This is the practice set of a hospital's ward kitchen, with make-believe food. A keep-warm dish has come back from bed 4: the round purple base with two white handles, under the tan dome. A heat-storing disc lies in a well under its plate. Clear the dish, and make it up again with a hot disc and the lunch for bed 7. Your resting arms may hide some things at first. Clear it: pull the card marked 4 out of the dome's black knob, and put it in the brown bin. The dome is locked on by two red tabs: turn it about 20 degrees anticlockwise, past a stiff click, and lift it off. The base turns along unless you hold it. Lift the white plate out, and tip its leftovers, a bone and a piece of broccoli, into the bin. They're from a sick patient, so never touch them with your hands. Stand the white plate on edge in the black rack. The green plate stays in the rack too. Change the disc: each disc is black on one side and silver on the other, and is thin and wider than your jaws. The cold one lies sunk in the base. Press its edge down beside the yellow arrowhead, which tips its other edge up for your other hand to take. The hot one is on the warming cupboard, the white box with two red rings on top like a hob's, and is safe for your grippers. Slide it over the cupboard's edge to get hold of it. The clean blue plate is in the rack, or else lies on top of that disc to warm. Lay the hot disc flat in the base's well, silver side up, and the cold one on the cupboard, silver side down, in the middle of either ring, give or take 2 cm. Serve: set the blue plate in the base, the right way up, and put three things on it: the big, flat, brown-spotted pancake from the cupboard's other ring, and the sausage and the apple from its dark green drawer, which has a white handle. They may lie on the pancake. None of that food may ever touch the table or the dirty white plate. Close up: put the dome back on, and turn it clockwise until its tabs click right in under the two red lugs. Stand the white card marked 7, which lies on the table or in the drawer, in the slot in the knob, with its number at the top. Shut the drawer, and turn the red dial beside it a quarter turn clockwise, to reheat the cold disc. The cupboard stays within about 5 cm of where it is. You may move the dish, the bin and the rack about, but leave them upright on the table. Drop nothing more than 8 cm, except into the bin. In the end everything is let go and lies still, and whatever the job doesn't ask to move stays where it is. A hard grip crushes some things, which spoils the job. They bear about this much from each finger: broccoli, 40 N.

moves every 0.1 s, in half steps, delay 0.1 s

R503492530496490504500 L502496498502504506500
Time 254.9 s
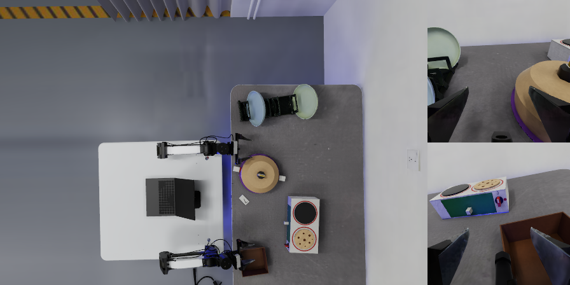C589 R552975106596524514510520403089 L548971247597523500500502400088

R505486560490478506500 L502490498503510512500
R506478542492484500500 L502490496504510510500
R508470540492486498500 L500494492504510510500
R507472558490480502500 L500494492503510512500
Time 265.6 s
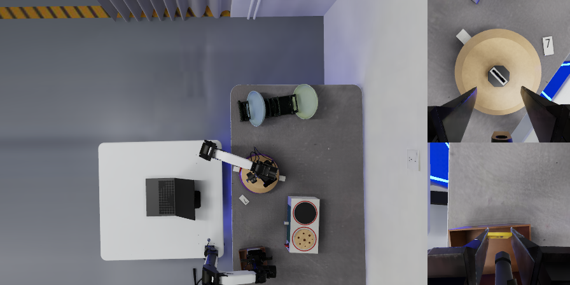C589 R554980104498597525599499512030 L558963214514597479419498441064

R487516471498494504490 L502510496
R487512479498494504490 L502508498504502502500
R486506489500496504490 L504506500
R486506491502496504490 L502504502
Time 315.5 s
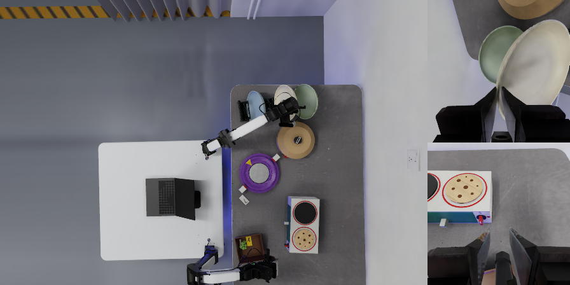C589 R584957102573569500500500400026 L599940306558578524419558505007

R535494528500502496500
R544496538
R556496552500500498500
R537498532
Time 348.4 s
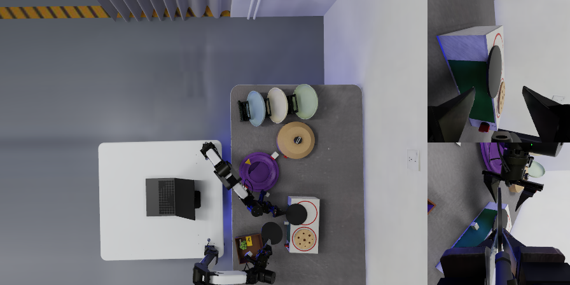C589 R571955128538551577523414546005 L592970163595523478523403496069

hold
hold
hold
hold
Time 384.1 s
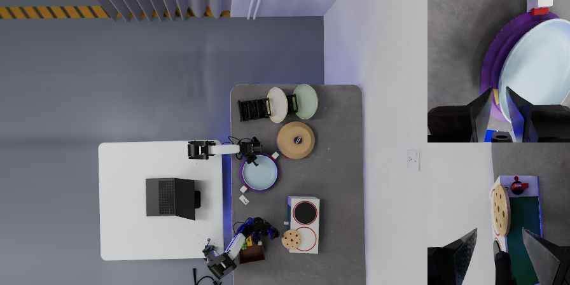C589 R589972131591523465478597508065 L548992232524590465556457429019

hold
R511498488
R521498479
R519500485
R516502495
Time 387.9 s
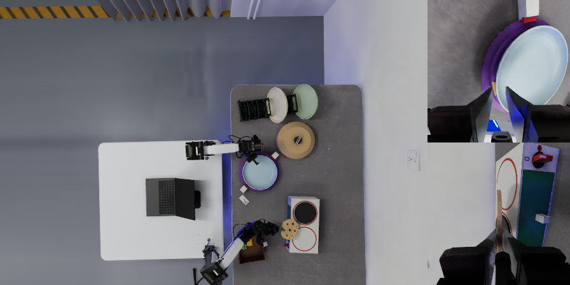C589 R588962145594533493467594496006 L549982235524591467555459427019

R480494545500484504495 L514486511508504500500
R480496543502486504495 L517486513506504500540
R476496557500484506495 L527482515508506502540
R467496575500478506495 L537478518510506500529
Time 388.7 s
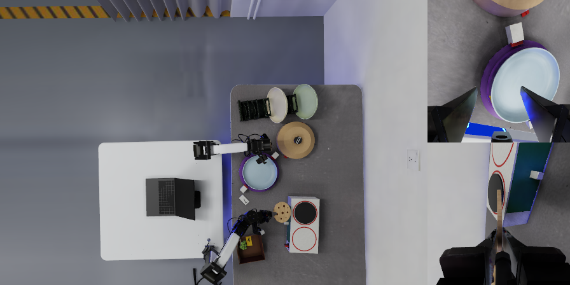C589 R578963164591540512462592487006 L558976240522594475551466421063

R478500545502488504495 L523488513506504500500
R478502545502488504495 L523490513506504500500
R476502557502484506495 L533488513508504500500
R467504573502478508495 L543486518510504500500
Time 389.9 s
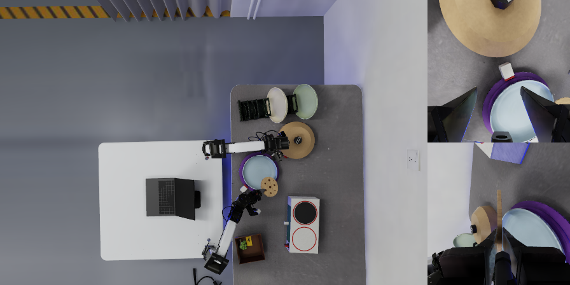C589 R563969194577550539458586472006 L578969247522596485544477413063

R465520569500470508495 L551492520510506500500
R467526567500466510495 L559492523512506501500
R478516549500476506495 L539498518508504500500
R488516538502482504495 L541500518510506502500
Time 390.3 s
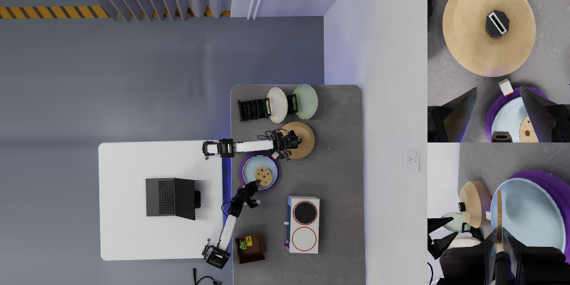C589 R557975206563557553458582462006 L589967251523597491541483410063

R497522530502486502495 L557500521512508503500
R501528524502490502495 L569506525516508501500
R507524516 L565510525516510503500
R506510510 L565516525518510501500
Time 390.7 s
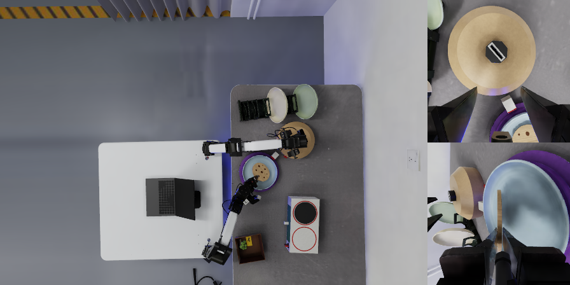C589 R556980210559558556459581459006 L600967255523597498537489408063

R504502506 L563522525520512503500
R502498504 L537518514514508503500
R502498504 L510512504506504504500
R502498502502500498517 L502504500
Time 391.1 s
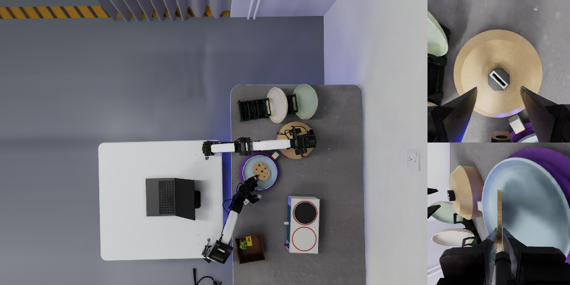C589 R556981210559558557459582460006 L610969259523597506532498405063

R502498502502500498517 L502506500
R502500502500500500512 L500510500
L502508500
L502506500
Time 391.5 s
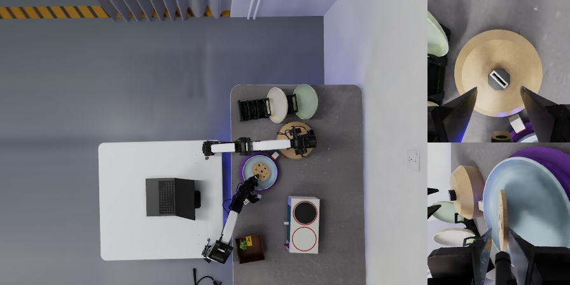C589 R556981211559557557459582460021 L610970259522597506531499405063

hold
hold
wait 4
R496512496492500508500
R492526492483500517500
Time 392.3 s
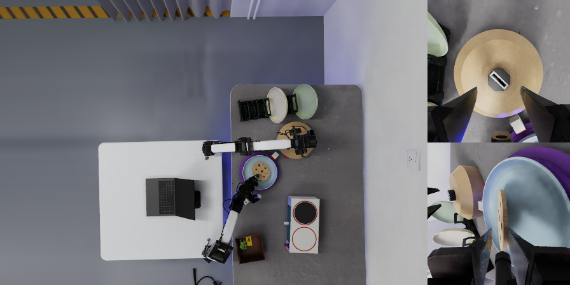C589 R556981211558558557459582459021 L610970259522597506531499405063

R491536488479500523500
R487542485477500525500
R485542485475502525500
R485540485475502525500
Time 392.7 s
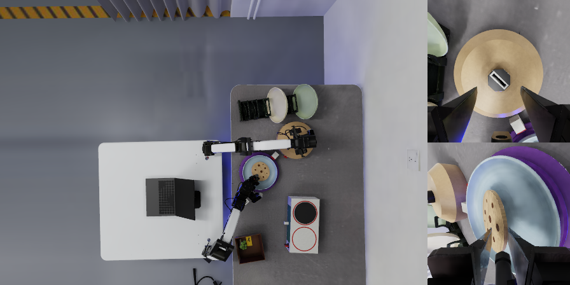C589 R555987209548574547448568448021 L610970259522597506531499405063

R483520479481502521500
R481502475485502515500
R487494481492502508500
R491488488
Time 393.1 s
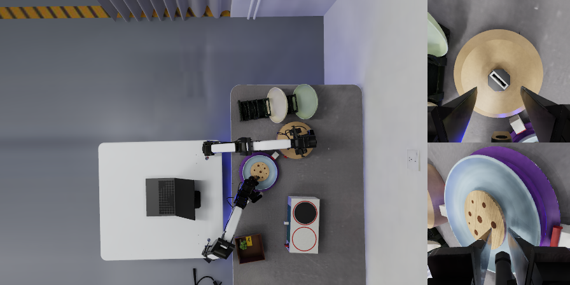C589 R552989206541582539441557442021 L610970259522597506531499405063

R490488490
R488486491498500502500
R488490489
R488490489
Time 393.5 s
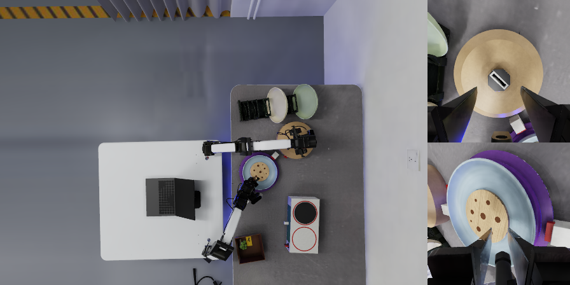C589 R551986205540583539441556441021 L610970259522597506531499405063

R490488492
R492494492
R494500494
R496504494
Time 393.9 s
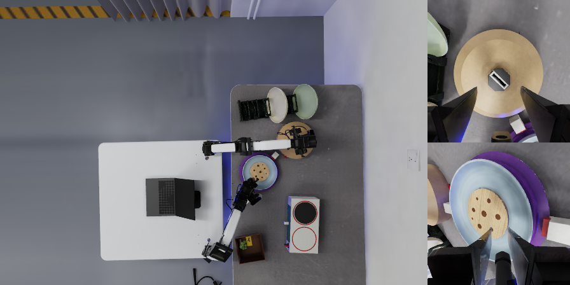C589 R550984204540583539441556442021 L610970259522597506531499405063

R496504496
R496504496
R498502496
hold
hold
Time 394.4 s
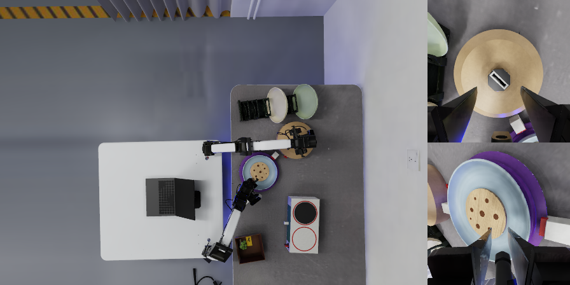C589 R550985204540583539441555441021 L610970259522597506531499405063

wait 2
R496490494
R490478490
R490476490
R490482492
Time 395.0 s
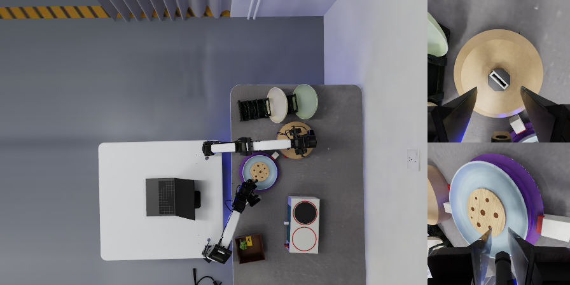C589 R549982203540583539441556442021 L610970259522597506531499405063

R501484476488494497500
R512482460480488493500
R526480443474482489500
R537480434475480487500
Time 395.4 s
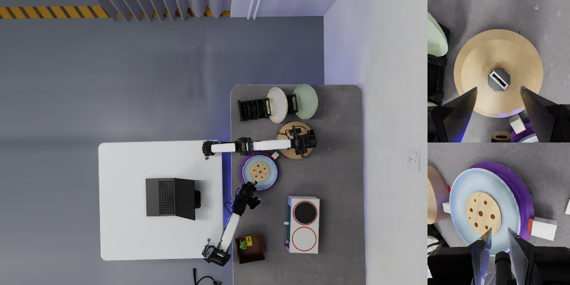C589 R549979197540585534445552435021 L610970259522597506531499405063

R530486447478482489500
R530492447478484491523
R535498441478482491523
R543496436478484489512
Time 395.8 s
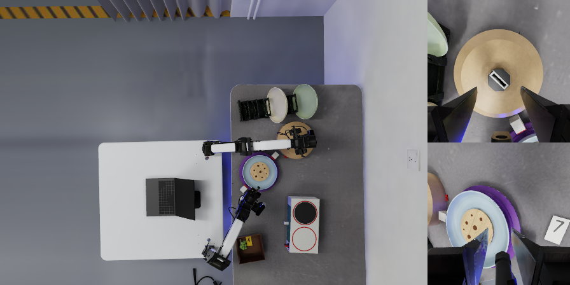C589 R556976185542587526456544422042 L610970259522597506531499405063

R545498438478484489500
R545500440478482489500
R545500440478482491500
R547502440480484491500
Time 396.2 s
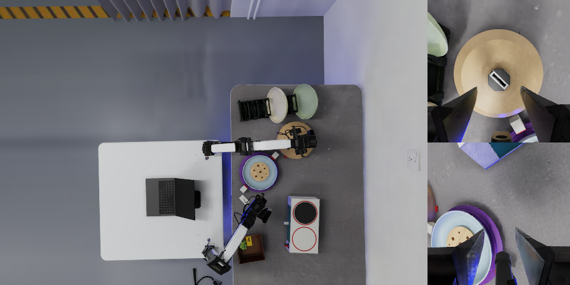C589 R565976173544588519466536413043 L610970259522597506531499405063

R549504440480484491500
R551504442480484489500
R552504446480482489500
R554506446480482489500
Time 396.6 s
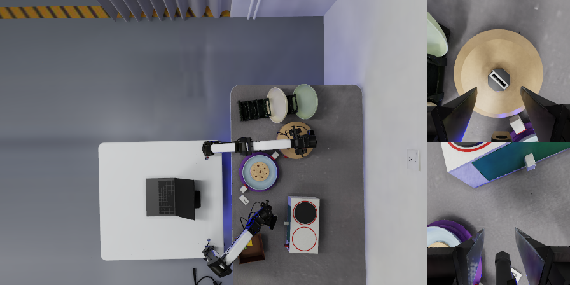C589 R573978161547588512475526407043 L610970259522597506531499405063

R554506448480482489500
R554512450479482487500
R550514456480482489500
R546512462482484489500
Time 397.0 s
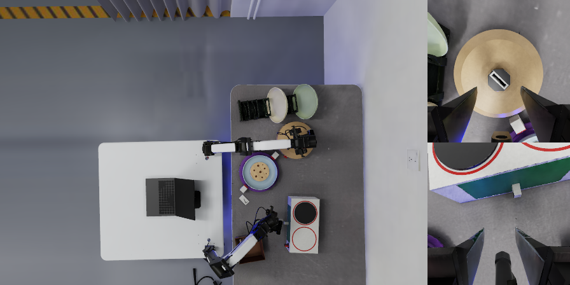C589 R583980151550586506485515402043 L610970259522597506531499405063

R537506474488488491500
R531506481488488491500
R527508485490490494500
R525508487490492494500
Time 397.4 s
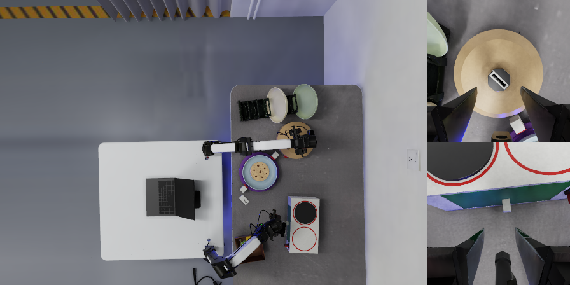C589 R588982146553585503493508401043 L610970259522597506531499405063

R523506489492494494500
R518506493494494494500
R518504493494494496500
R518504493494494496500
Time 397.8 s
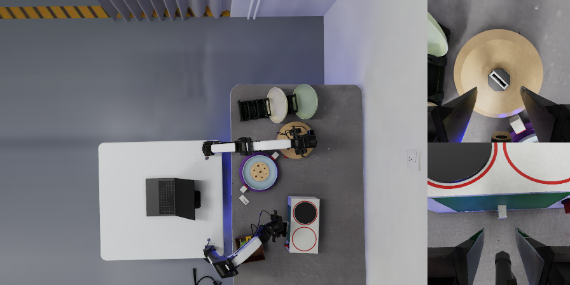C589 R590984143555584500496503400043 L610970259522597506531499405063

R518502493494494494500
R516500497496496494500
R510500500
R508500502
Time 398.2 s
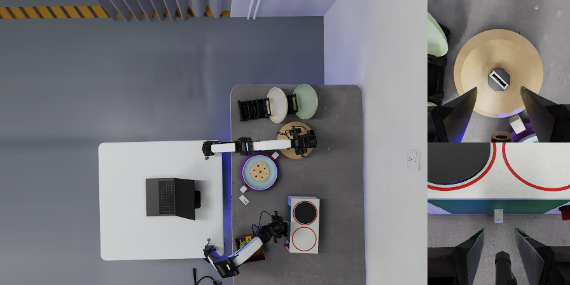C589 R592984142556583499499500400043 L610970259522597506531499405063

R506498502
R506498502
R506496502
R506496502
R504498502
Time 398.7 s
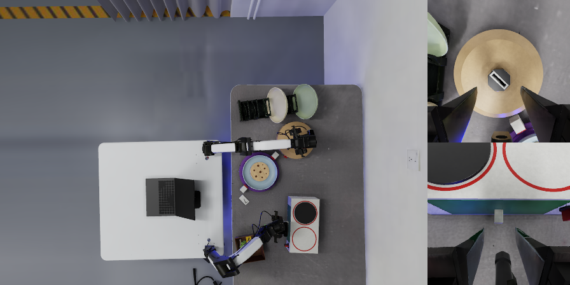C589 R592984142556583499499500400043 L610970259522597506531499405063

R504498500
hold
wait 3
R512514503
R520526501
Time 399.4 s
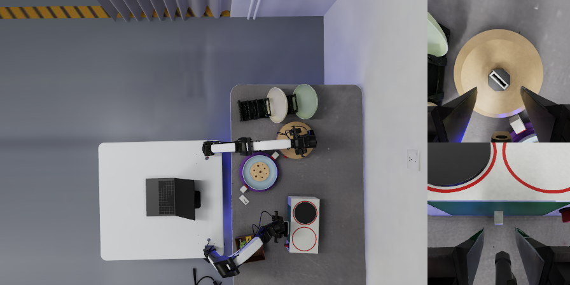C589 R593985142557582499499500400043 L610970259522597506531499405063

R520526501
R518520503
R516516505
R512514505
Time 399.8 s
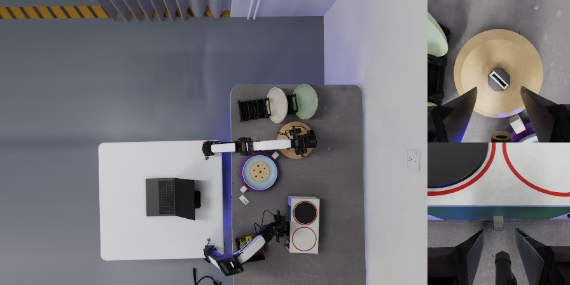C589 R596990142557582498498499400043 L610970259522597506531499405063

R510510504
R508510504
R510510504
R510510504
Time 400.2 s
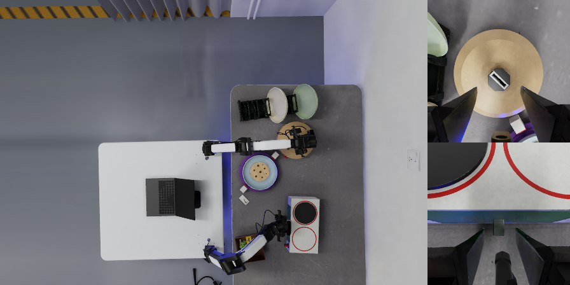C589 R598992142557582498498499400043 L610970259522597506531499405063

R508508504
R504504504
R502502504
R500500504504498500460
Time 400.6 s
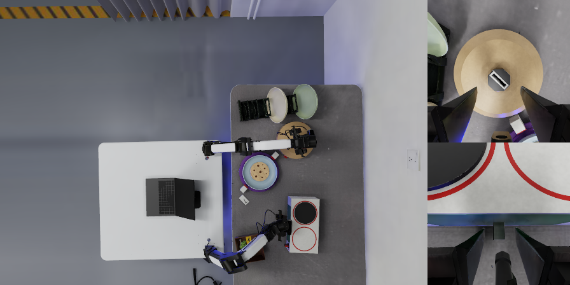C589 R599994142557582498498499400043 L610970259522597506531499405063

R500500504504498500460
R498500504502498500472
R498500502500498502485
R498502502500498502485
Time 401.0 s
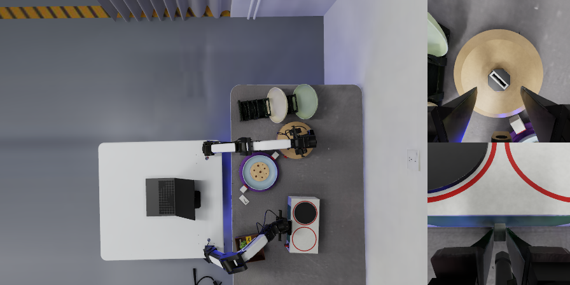C589 R600993142557582499499500400016 L610970259522597506531499405063

R498502502500498502485
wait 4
R472502501
R446502502
R430502501
R430502501
R428502501
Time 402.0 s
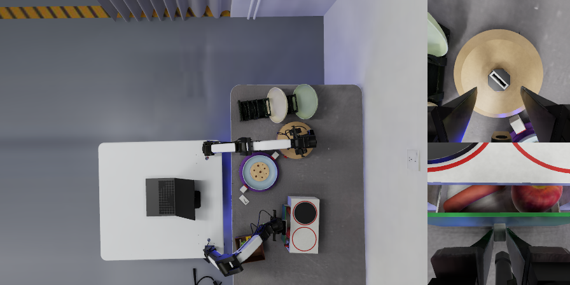C589 R590993142557582500499500400016 L610970259522597506531499405063

R434502501
R456502500
R464502500
R464502500
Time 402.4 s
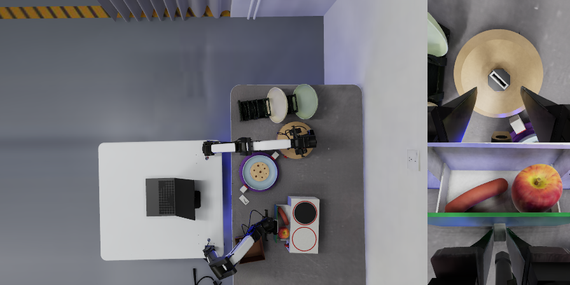C589 R580993142557582500499500400016 L610970259522597506531499405063

R464502500
R470502501
R478502501
R482502501
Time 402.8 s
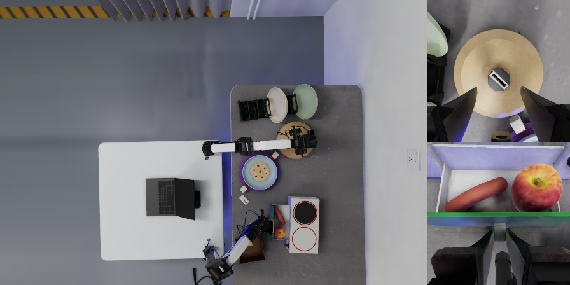C589 R574993142557582500499500400016 L610970259522597506531499405063

R480502501
R480502501
R480502501
R480502501
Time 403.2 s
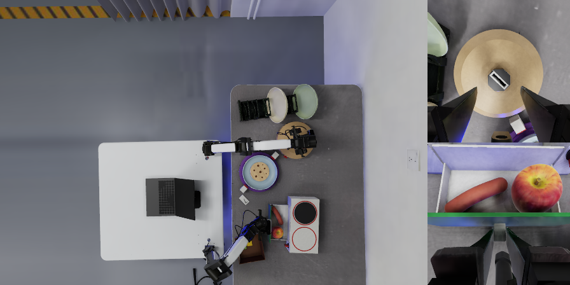C589 R572993142557582500499500400016 L610970259522597506531499405063

R486502501
R492502500
R496502500
R496502500
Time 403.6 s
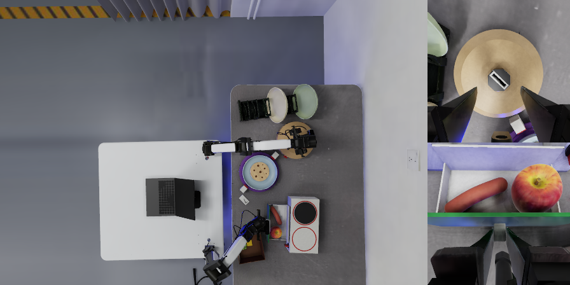C589 R570993142557582500499500400016 L610970259522597506531499405063

R496502500500500500529
R496502500500500500529
R498500500500502500522
R502498498
R504498498
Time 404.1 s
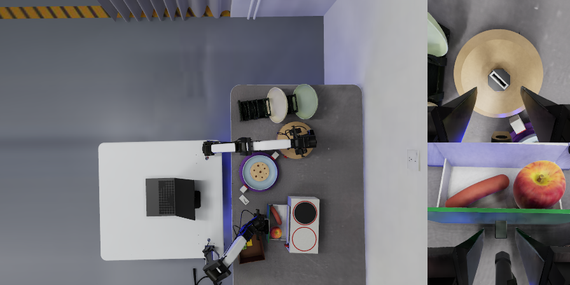C589 R569994143556583500501500400044 L610970259522597506531499405063

R504496498
R504496498
R504498498
hold
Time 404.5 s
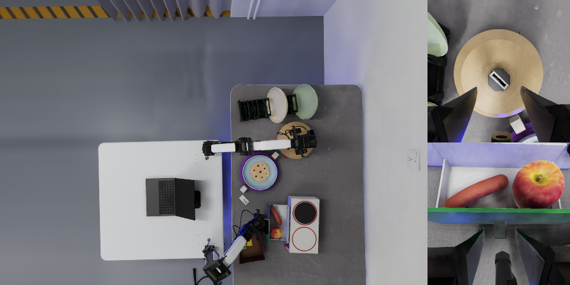C589 R569994142556583500500500400044 L610970259522597506531499405063

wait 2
R492480500
R482460501
R480458499
R480470497
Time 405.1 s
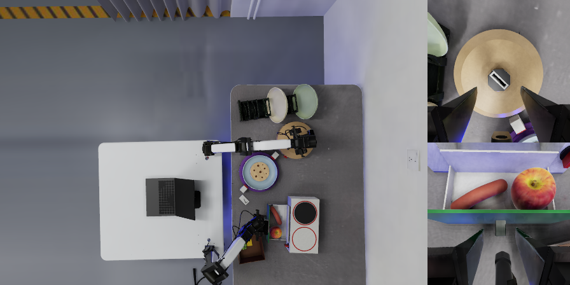C589 R567988143557582500500501400044 L610970259522597506531499405063

R479454487500500506500
R477428483502502508500
R501418468505502516538
R524426453505502524538
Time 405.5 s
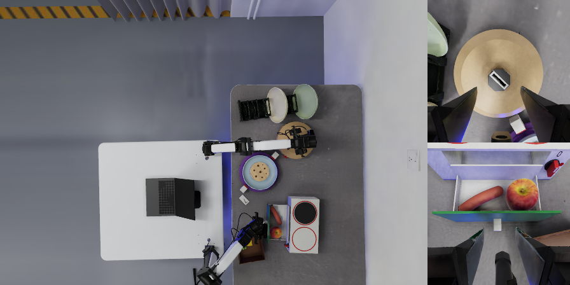C589 R566974140555584501497503400058 L610970259522597506531499405063

R540462452505498528524
R538496466505492528506
R531514477505492526500
R527508485505492520500
